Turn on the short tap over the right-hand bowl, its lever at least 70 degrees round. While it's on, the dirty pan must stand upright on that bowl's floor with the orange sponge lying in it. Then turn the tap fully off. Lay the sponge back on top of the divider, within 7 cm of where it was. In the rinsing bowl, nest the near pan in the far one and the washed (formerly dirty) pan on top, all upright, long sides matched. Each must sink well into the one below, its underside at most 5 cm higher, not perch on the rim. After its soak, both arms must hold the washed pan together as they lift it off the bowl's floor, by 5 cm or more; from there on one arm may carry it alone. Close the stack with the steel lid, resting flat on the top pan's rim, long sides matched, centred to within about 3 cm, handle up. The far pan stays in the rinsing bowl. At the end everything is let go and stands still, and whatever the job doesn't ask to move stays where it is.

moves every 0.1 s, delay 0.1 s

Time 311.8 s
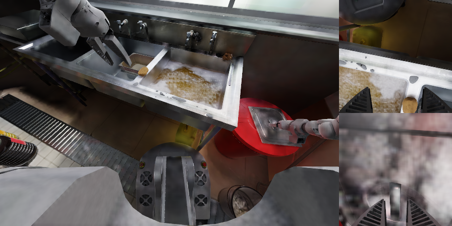C557 R696678337528582551404526511032e628539279 L451565352516596522404510527079e403464263 E500557

R500503502e496505507
R500503502e495505508
R498504502
R500503503
R501503502
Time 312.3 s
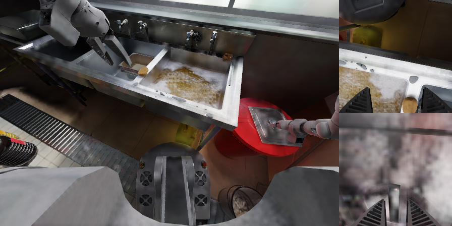C557 R697679337528582551404525512032e626541280 L451565352516596522404510527079e403464263 E500557

R500503502
R500503501
R500500500
R500500500
hold
